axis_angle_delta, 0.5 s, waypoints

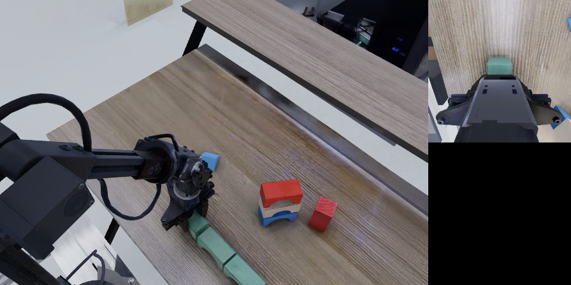R 203 43 27, 0 -1 -100, 100 -5 0, 29. Camera 38 -180 589, 43 43 -79, 71 -70 0

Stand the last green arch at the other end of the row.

position: -0.3 -0.2 -0.5; rotation: -0.36 0.40 0.84 0.8; gripper: 0.0
